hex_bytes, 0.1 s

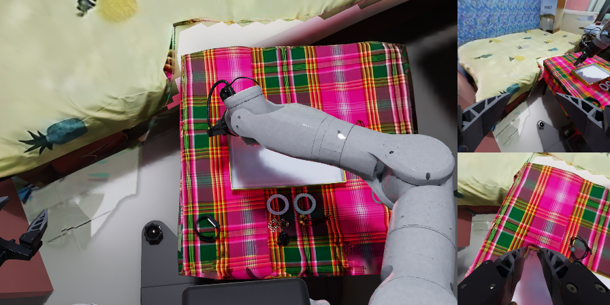R 9 1085 374, -14 95 28, 91 2 42, 24. L -401 908 140, 27 57 78, 95 -3 -31, 79. Camera 1169, 0 96 27, 100 0 0

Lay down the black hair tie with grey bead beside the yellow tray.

7FF8567FC7F07E6810B16800800800800800800000
